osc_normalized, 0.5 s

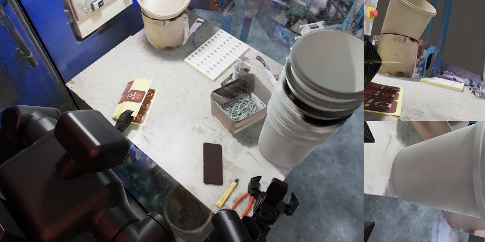R 478 -343 137, 78 22 -59, 27 -96 0, 108. L 319 280 70, 94 33 3, 9 -18 -98, 1. Camera 6 -367 1161, 35 37 -86, 72 -70 0

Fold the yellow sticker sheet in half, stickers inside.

[0.000, 0.000, 0.000, 0.000, 0.000, 0.000, -1.00, 0.017, -0.029, -0.082, -0.001, -0.001, -0.001, 1.00]
